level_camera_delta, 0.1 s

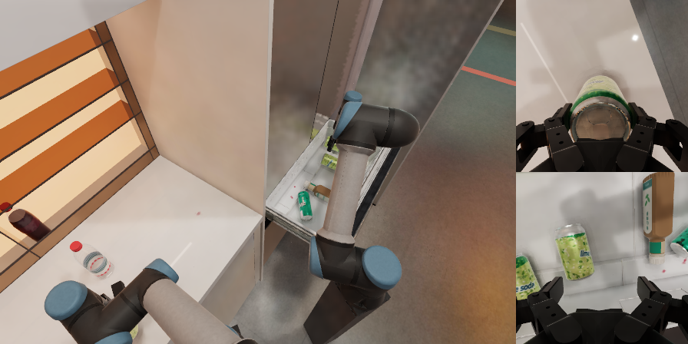R 384 1107 1012, -12 99 -11, -63 -16 -76, 85. L -400 932 162, 0 100 0, 51 0 -86, 63. Camera 1313, 0 79 61, 100 0 0

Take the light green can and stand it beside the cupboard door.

R518574529509480492501 L500500500500500500460
